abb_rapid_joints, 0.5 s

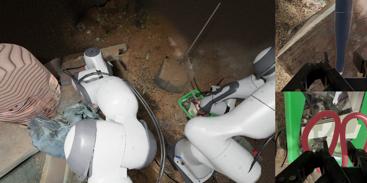R joints -77 48 2 -142 -29 194 -52, 178 -619 170, 14 0 -99, -6 100 -1, 37. L joints -65 50 44 -98 -38 132 23, 606 -21 365, 6 9 -99, 49 86 11, 49. Camera 116 -2 1186, 37 -23 -90, -52 -85 0
T_ROB_R: MoveAbsJ [-76.8,48.0,1.7,-141.7,-29.1,194.3,-52.1], vmax, fine, tool0;
T_ROB_R: g_MoveTo 37.1;
T_ROB_L: MoveAbsJ [-64.8,50.2,44.1,-98.0,-37.7,132.0,22.8], vmax, fine, tool0;
T_ROB_L: g_MoveTo 49.2;

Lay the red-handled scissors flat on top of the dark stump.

T_ROB_R: MoveAbsJ [-63.9,44.5,3.1,-139.4,-18.6,189.5,-41.8], vmax, fine, tool0;
T_ROB_R: g_MoveTo 0.4;
T_ROB_L: MoveAbsJ [-62.6,51.4,42.1,-97.2,-40.2,134.7,25.4], vmax, fine, tool0;
T_ROB_L: g_MoveTo 49.8;
